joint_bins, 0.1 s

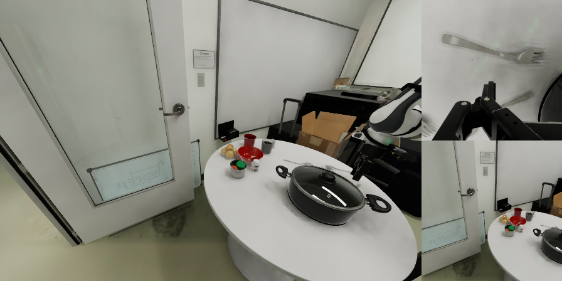R joints -43 48 13 -124 15 163 -60, 432 -200 83, 0 26 -97, -22 94 25, 70. Camera 410 657 537, 72 -51 -47, -57 -82 1

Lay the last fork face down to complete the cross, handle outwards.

128 127 129 124 135 136 136 200
